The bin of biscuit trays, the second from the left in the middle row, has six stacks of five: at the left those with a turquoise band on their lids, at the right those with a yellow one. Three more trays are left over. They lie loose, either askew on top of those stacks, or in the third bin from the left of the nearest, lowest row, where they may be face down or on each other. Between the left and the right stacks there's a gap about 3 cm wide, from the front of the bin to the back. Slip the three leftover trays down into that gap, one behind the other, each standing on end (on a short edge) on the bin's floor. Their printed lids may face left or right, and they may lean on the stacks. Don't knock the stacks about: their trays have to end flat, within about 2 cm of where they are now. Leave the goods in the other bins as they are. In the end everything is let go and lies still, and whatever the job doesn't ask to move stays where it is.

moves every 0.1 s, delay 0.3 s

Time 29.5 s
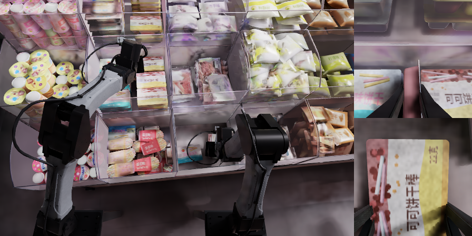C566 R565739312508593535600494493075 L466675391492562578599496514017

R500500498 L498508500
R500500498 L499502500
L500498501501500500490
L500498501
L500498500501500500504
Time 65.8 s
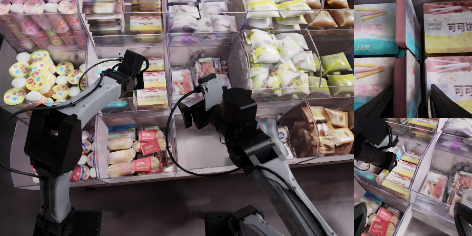C566 R521630323455546577587501550098 L467681368492580559599500513043

L475420499507508493500
L459409490508512490525
L448409483509515489525
L447424466508520490512
L451442454507524491500
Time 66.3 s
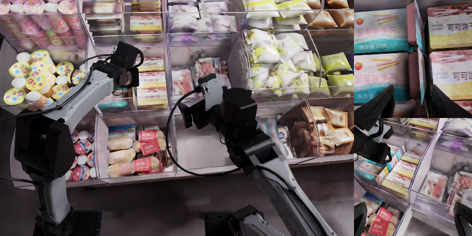C566 R521630323455546577587501550098 L465672365494583556599501510043

L458457443509528492500
L464462438512530493500
L473464430518531494500
L480464426523532495500
L492469425527532497500
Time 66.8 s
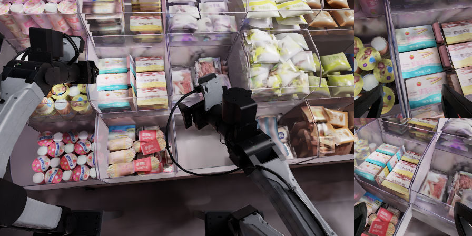C566 R521630323455546577587501550098 L435643350514577563599488493068

L501472427531531499500
L511479446526527500500
L515482466522522500500
L515487485514516499500
L510491493509510499500
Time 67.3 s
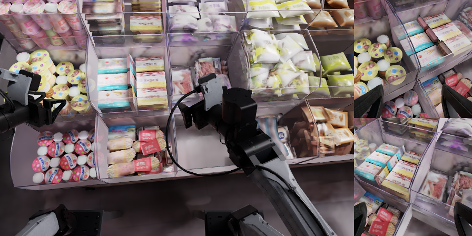C566 R521630323455546577587501550098 L422635321533561572594488467068

L507491497506507499500
L505492497505504499500
L504492498504503499500
L503493498504503499500
L502494499503502499500
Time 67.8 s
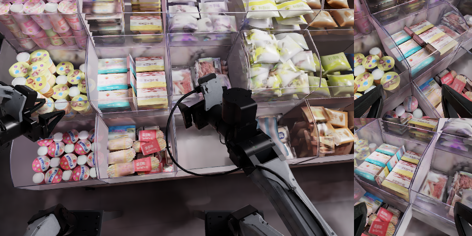C566 R521630323455546577587501550098 L425632313545550574587495451068

L502496499
L501497500
hold
hold
hold
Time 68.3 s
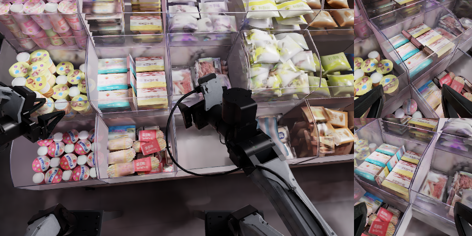C566 R521630323455546577587501550098 L426630313547547574586496448068

hold
hold
hold
hold
hold
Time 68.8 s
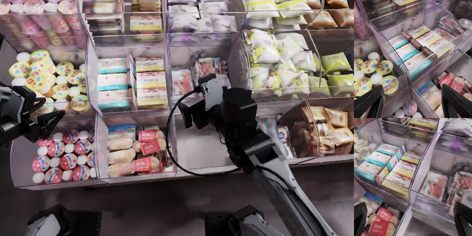C566 R521630323455546577587501550098 L426630313547547575585496448068

hold
hold
hold
hold
hold
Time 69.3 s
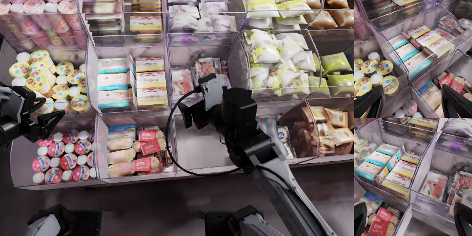C566 R521630323455546577587501550098 L426630313547547575585496448068

hold
hold
hold
hold
hold
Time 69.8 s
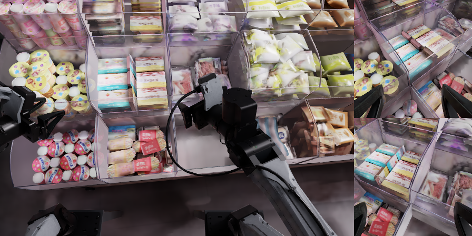C566 R521630323455546577587501550098 L426630313547547575585496448068

done
